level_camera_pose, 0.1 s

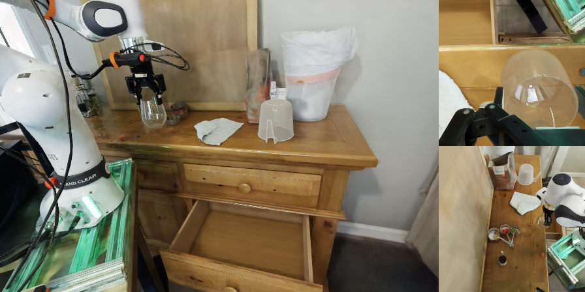R -273 203 763, 0 100 -1, -95 0 31, 76. Camera 355, -5 47 88, 100 10 0
R432551441500600499405500531076

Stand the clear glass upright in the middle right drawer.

R440551437500600500404500529037
